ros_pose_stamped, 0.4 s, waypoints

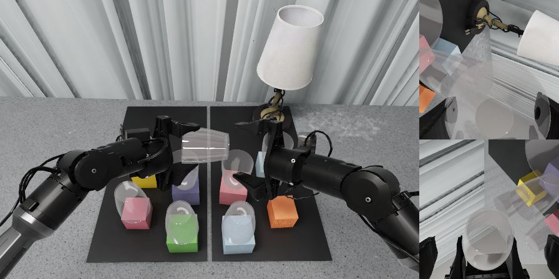R 295 -56 275, 58 71 -40, -55 -2 -84, 99. L 314 44 268, 62 -68 -39, 50 -5 87, 75. Camera -22 4 699, 63 1 -77, 1 -100 0
right_pose: {position: {x: 0.2954, y: -0.0560, z: 0.2748}, orientation: {x: -0.712, y: 0.439, z: -0.070, w: 0.544}}
right_gripper: {position: 0.0986}
left_pose: {position: {x: 0.3143, y: 0.0444, z: 0.2677}, orientation: {x: 0.715, y: 0.430, z: 0.108, w: 0.540}}
left_gripper: {position: 0.0746}

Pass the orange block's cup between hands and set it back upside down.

right_pose: {position: {x: 0.2888, y: -0.0562, z: 0.2857}, orientation: {x: -0.708, y: 0.432, z: -0.069, w: 0.555}}
right_gripper: {position: 0.0995}
left_pose: {position: {x: 0.3180, y: 0.0383, z: 0.2663}, orientation: {x: 0.699, y: 0.446, z: 0.088, w: 0.552}}
left_gripper: {position: 0.0672}
